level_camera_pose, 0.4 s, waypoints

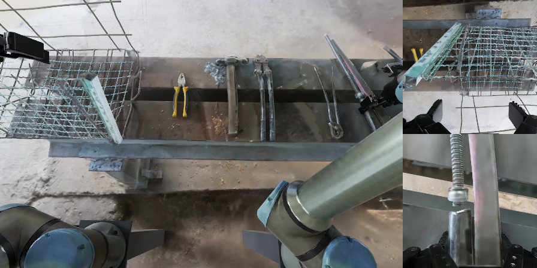R 629 754 405, 0 100 0, 99 0 15, 67. L -351 350 308, 2 89 45, -100 0 4, 88. Camera 763, -1 93 38, 100 1 0
R657689351500600500599500515067 L412587327502589545400500504088

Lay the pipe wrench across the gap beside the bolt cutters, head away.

R657673351500600500599500515027
